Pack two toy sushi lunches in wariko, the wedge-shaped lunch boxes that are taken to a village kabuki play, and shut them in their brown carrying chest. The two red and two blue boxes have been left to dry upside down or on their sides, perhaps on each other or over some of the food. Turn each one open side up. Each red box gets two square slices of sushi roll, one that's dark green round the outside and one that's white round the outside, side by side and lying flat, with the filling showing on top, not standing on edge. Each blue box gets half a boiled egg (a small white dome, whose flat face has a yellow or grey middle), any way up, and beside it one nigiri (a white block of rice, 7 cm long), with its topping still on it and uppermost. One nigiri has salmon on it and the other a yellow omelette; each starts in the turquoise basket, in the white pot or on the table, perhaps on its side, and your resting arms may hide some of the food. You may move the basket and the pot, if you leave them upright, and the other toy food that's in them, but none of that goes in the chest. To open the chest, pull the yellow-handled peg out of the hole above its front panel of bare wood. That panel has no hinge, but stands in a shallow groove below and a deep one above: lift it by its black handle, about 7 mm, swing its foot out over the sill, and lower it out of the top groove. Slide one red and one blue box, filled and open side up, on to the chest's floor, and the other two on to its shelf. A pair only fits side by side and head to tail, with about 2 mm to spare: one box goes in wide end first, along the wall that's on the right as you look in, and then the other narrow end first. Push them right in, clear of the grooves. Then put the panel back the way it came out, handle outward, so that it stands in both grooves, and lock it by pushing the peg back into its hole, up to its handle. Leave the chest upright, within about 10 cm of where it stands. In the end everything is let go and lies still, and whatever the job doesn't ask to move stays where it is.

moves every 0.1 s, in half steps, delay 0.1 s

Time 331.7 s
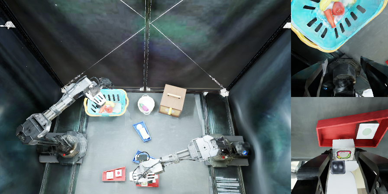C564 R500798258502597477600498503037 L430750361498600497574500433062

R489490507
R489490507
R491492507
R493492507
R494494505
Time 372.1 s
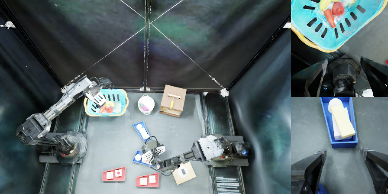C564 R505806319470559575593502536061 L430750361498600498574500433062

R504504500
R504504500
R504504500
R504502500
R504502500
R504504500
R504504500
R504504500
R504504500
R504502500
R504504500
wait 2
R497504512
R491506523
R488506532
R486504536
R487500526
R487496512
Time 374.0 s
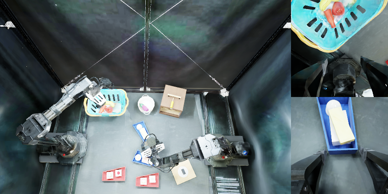C564 R505808323471559575593501536061 L430750361498600498574500433062

R490496501
R492496499
R492494501
R492496499
R492496501500500502460
R492496501500500502460
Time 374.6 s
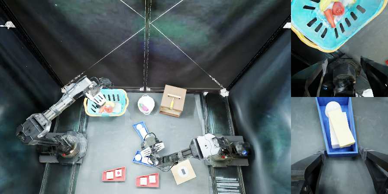C564 R504808324471559575593500536057 L430750361498600498574500433062

R492494499500500502460
R492494499500500502460
R492494499500500502460
R494466501
R496440500500502502490
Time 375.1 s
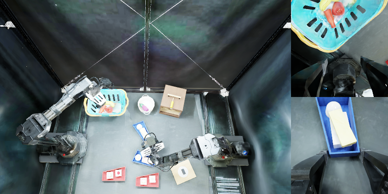C564 R504808324471559575593500536052 L430750361498600498574500433062

R525436503500516504490
R551444504499530506490
R571466504498538504490
R581482505498542502490
R585488504500542502490
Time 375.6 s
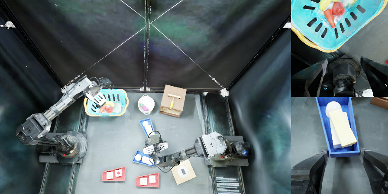C564 R514800326485559579598500519052 L430750361498600498574500433062

R587488504500542502490
R587490504500542502490
R587492504500542502490
R585492504500540500490
R583492507500540500490
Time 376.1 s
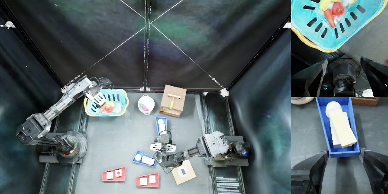C564 R532800327510559580599501487052 L430750361498600498574500433062

R557492504500526500490
R529494505500512500490
R510494503
R506494503
R504494504
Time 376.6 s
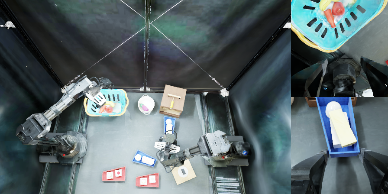C564 R540800328521559578597500475052 L430750361498600498574500433062

R504494504
R504492502
R504494504
R504494502
R504494502
R504494502
R504494502
R504494502
R502494504
R502496502
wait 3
R505500509500502502490
R506500517
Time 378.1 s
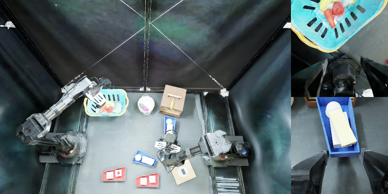C564 R541799328521559578597500474052 L430750361498600498574500433062

R506502521500504502490
R502500514
R501500512
R504502514
R504502516500502502490
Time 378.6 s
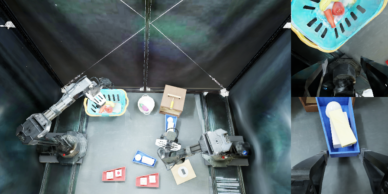C564 R542799331522559578596501472052 L430750361498600498574500433062

R502502516
R501502510
R500502504
R498500502
hold
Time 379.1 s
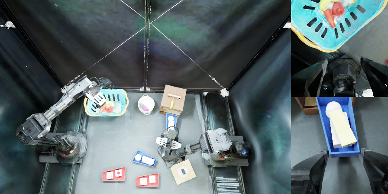C564 R543800333523559578595502470052 L430750361498600498574500433062

hold
R499502512
R502502522
R505504528
R507506529
R510508533
R510508537
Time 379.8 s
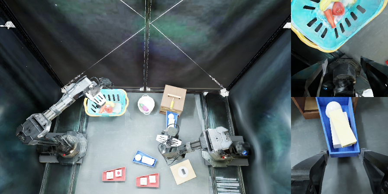C564 R544800338523559578595503470052 L430750361498600498574500433062

R511506543
R513502547
R513500545
R511500541
R508502533
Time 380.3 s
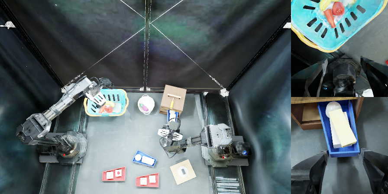C564 R547801347523559578595503470052 L430750361498600498574500433062

R506502519
R504502516
R504500514
R504502516
R506502517
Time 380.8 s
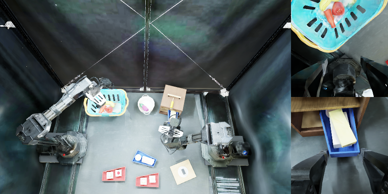C564 R548801352522559578595503470052 L430750361498600498574500433062

R504500518
R504500518
R501500512
R500502504
hold
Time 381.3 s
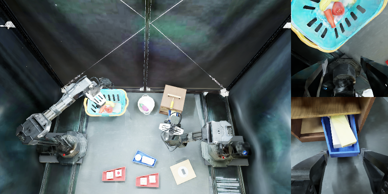C564 R549801355523559578595503470052 L430750361498600498574500433062

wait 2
R506502513
R513504525502496500490
R520504536
R521504540
R513502527
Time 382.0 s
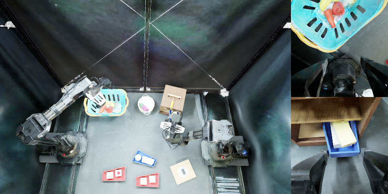C564 R551801359521558579596503472052 L430750361498600498574500433062

R505502511
R500500502500500502514
R500500500500500500511
R498500498500500500509
hold
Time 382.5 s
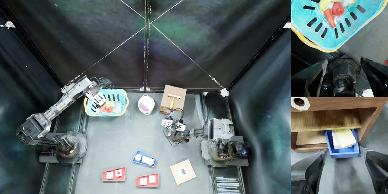C564 R552801362521558579596503472060 L430750361498600498574500433062

hold
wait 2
R494500481
R490498463
R484492449
R480486452
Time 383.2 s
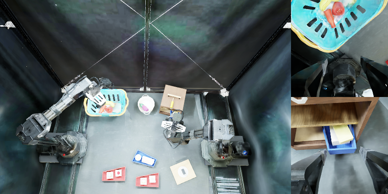C564 R553801359522558578596502471061 L430750361498600498574500433062

R481484460
R487486475
R488488479
R488490481
R488490479
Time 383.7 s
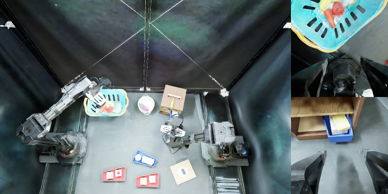C564 R551799352523558578596502471061 L430750361498600498574500433062

R486490480
R488488481
R488490481
R488490485
R489494491
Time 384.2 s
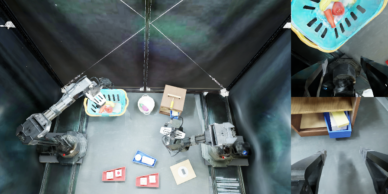C564 R550797348523558578596502471061 L430750361498600498574500433062

R491496495
R492498497
R492498497
R494498497
R492498497
R492498497
R491498495
R491498495
R492496497
R492496497
R492496497
R492498497
R480496468498482502500
R471496439496466500500
R461498402496444496493
R456500382495434493493
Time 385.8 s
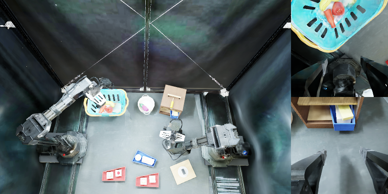C564 R546796341513559580598503482060 L430750361498600498574500433062

R455500372495428493490
R455500372495428493494
R455500372493428493491
R455502372493428493494
R457502372495428494492
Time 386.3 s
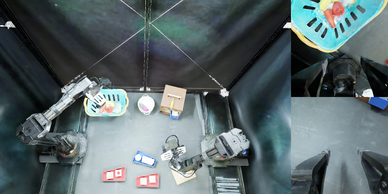C564 R535795313474563573594498535046 L430750361498600498574500433062

R457502370495428494494
R457500368495428493479
R455500368493428493481
R450496365491428495489
R450496363492428497500
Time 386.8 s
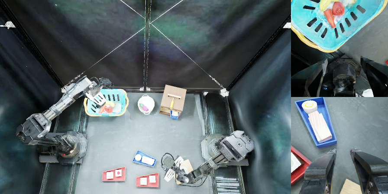C564 R525796285444568547561496579022 L430750361498600498574500433062

R450494361492428497500
R452494361492428497500
R460498378494438497500
R466502395494448497500
R478504434496468496500
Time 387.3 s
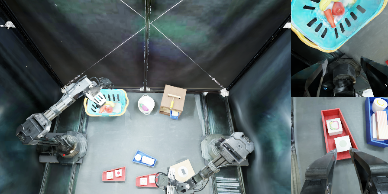C564 R516794258431571511515499599022 L430750361498600498574500433062

R488504465496484498500
R492504487
R495504493
R495504494
R495504494
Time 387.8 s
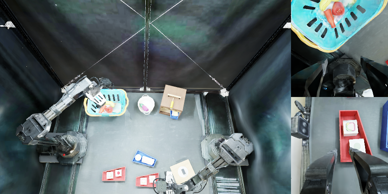C564 R514794252430572503504500600022 L430750361498600498574500433062

R495504494
R495504494
R495504494
R498504496
R498504496
R498504496
R498504496
R496502496
R496502496
R496502496
R498502498
R498502496
R498502498
R498502498
R498502498
R494520497500502500500
R490540497
R492548497
R494544497
R496530500
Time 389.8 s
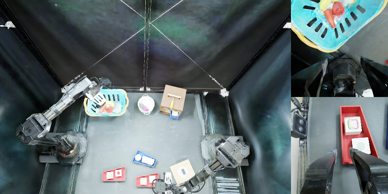C564 R513800251430572503505501600022 L430750361498600498574500433062

R500526504502500498500
R505528506
R505528506
R507526507
R509526507502502496500
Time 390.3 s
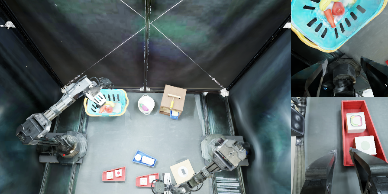C564 R512805250430572503505500600022 L430750361498600498574500433062

R509522507
R507516507
R507510505
R507504505
R504498504498502500500
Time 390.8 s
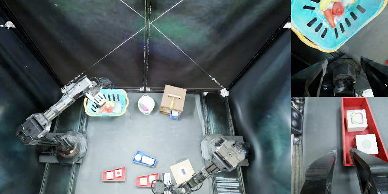C564 R513807251431572503505500600021 L430750361498600498574500433062

R502496502
R502496502
R504500504
R504500504
R504498504
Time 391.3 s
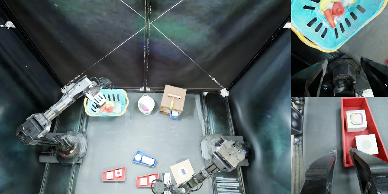C564 R513806251430572503505500600021 L430750361498600498574500433062

R504498504
R504498504
R504498504
R504498504
R504498504
R502498502
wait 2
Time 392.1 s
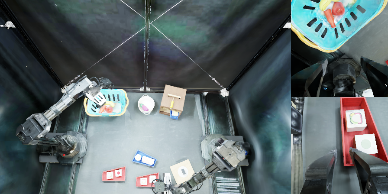C564 R513807251431572503505500600021 L430750361498600498574500433062

hold
R500498500500500500479
R500498500500500500479
R500498500500500500491
hold
hold
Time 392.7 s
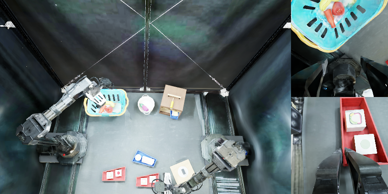C564 R513806251431572503506501600002 L430750361498600498574500433062

hold
R500468502
R500440504500502500498
R501428528500518500498
R500432550498534502498
R498442567498542502498
R496448573498544502498
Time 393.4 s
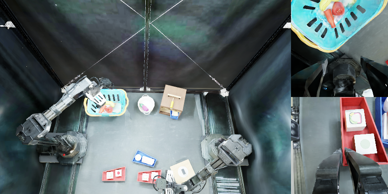C564 R515796257432573512517500599002 L430750361498600498574500433062

R496452573498546502498
R496454575500546502498
R496456573500546502498
R496456573498546502498
R496458575498546502498
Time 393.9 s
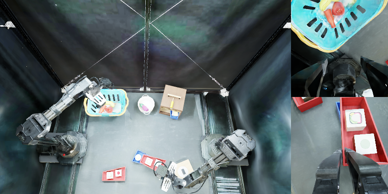C564 R516787274441573534549499587002 L430750361498600498574500433062

R496460575498546504498
R496464575500546504498
R496472575500546504498
R496478573500546504499
R496486575500546502498
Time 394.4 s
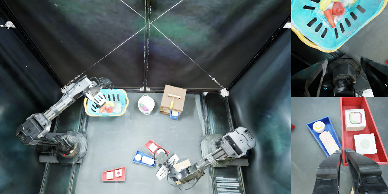C564 R518781291455572552576500565002 L430750361498600498574500433062

R498496575500544502499
R499506577500546500498
R499514577502546500499
R498520575502546500499
R498524575502544500498
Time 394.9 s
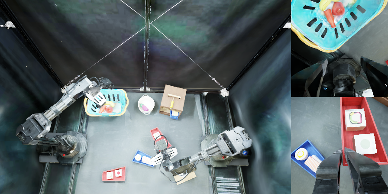C564 R519780307475572564593501536002 L430750361498600498574500433062

R501528576502544500498
R499528577502546500498
R501530576502546500498
R501528576502546500498
R501528576500546500499
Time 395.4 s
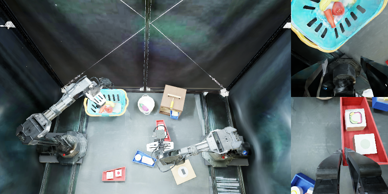C564 R521786324498572569600501502002 L430750361498600498574500433062

R501528576500544500498
R500528574502542498498
R499526548502528498498
R497524525502514500499
R494522505
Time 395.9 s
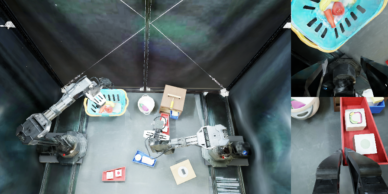C564 R523791337518572567597500474002 L430750361498600498574500433062

R494522497
R497522494
R500522496
R500520496
R500520496
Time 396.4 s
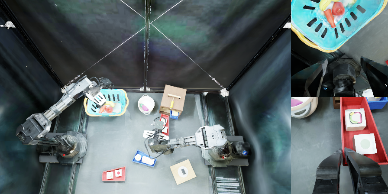C564 R522794337518573566596502472002 L430750361498600498574500433062

R500520498
R500518498
R500518500
R500516500
R500516500
